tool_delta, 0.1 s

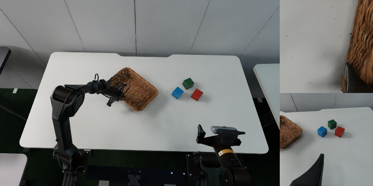R 307 697 207, 2 54 84, 100 5 -6, 98. L -105 933 473, 42 89 17, 62 -42 66, 12. Camera 970, 0 88 48, 100 0 0

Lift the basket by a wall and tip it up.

L497501500499500501488
